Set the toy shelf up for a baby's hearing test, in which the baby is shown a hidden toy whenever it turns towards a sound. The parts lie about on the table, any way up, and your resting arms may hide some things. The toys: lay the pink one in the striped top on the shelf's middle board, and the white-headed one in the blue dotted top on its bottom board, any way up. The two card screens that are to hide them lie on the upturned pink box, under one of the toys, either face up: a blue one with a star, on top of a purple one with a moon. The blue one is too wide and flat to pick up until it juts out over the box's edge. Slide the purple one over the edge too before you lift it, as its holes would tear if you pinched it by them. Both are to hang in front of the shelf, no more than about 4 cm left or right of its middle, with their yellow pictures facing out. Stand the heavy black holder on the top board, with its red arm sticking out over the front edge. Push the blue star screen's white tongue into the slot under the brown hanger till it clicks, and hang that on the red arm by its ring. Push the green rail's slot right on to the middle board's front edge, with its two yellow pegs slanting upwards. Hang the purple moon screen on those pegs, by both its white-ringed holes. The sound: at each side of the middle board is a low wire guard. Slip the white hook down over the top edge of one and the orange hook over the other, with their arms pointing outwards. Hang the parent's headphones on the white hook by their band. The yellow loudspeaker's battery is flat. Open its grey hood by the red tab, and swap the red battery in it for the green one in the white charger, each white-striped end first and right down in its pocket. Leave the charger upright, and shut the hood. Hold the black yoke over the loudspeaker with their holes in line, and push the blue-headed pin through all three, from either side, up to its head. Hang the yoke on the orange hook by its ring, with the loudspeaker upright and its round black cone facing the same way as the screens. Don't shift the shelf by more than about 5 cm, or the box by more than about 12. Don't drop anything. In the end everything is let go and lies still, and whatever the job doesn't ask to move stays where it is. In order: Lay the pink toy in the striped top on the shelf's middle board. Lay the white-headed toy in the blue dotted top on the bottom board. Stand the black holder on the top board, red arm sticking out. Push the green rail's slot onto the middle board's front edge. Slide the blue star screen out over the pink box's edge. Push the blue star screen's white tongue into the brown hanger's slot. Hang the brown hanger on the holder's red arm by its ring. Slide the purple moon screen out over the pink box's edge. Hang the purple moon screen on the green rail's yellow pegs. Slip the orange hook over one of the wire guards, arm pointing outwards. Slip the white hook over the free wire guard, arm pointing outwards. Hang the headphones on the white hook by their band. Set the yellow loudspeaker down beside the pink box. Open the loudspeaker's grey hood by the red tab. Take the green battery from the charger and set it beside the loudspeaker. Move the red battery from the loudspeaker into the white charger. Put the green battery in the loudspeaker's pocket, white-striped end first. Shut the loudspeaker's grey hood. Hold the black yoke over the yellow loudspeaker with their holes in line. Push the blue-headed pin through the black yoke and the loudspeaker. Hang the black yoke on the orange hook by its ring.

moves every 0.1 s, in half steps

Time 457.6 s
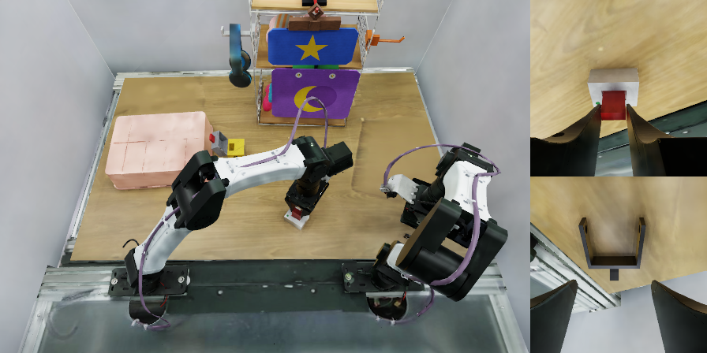C561 R605705322501600498543501590081 L522710336505599511581502441026

hold
L498498500500500500514
L498498500500500500514
L498500500500500500513
hold
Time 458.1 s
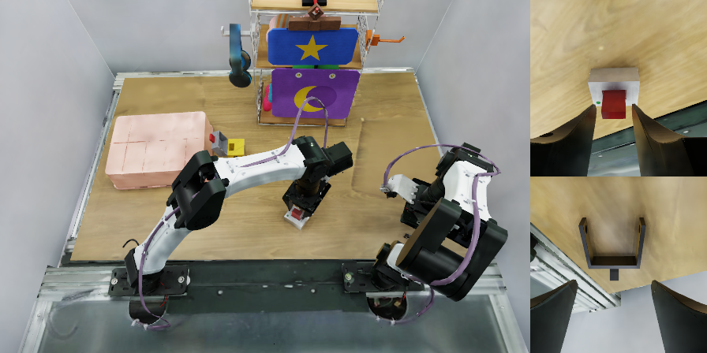C561 R605705322501600498543501590081 L522710335505599511581503441039

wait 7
L502488500
L502478502
L504466502
L506458504
